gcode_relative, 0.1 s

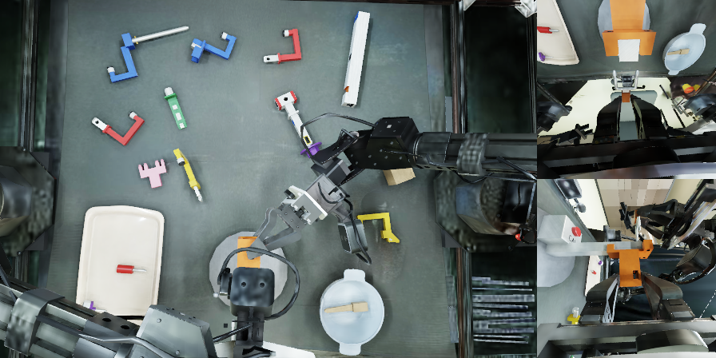R -73 -7 179, -71 71 0, 0 0 100, 36. L -223 7 214, -24 2 -97, -4 -100 -1, 16. Camera -3 -2 699, 7 -5 -100, 0 -100 5

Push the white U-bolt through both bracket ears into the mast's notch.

T1 G91 G1 X0.0 Y0.0 Z0.0 A0.0 B0.0 C0.0 S0.0
T2 G91 G1 X3.4 Y-0.9 Z4.5 A0.0 B-0.8 C0.5 S0.0
